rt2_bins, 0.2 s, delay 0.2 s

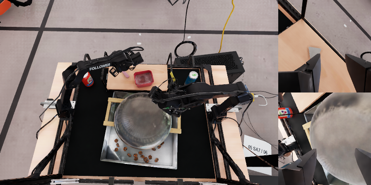R -19 -80 285, 26 50 -83, -35 -75 -56, 50. L 295 119 151, 62 19 -76, 63 -69 35, 31. Camera -294 -9 1026, 40 2 -91, 3 -100 -1

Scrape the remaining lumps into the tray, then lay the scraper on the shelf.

1 128 128 128 128 128 128 95 128 128 128 128 128 128 152
